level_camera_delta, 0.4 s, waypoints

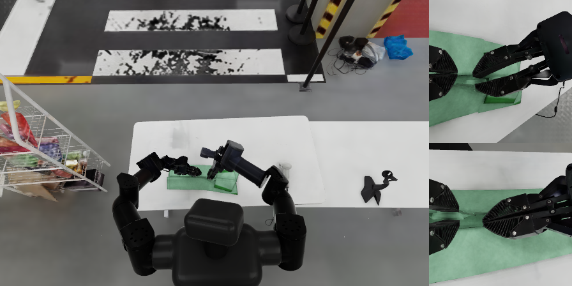R -47 1347 387, -41 87 -28, 10 34 93, 11. L -112 1348 405, 76 64 -9, -11 -1 -99, 0. Camera 1405, -1 91 41, 100 1 0

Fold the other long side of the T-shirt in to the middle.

R504517504503501499489 L484483511501500499500
